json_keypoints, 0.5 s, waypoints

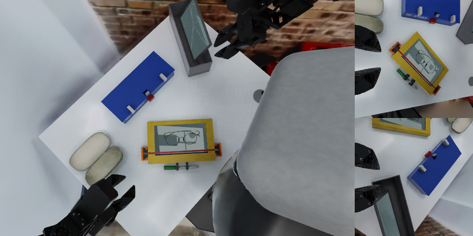R 331 -239 207, 35 36 -86, 71 -70 0, 29. L 241 243 208, 0 -50 -87, -100 0 0, 29. Camera 183 100 854, 13 -14 -98, -72 -69 0
{"right": {"points": [288.9, -282.3, 311.0, 313.9, -222.3, 207.3, 348.6, -256.6, 207.2]}, "left": {"points": [241.4, 302.5, 312.1, 217.0, 242.6, 208.1, 266.0, 242.8, 208.0]}}

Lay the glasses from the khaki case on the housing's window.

{"done": true}
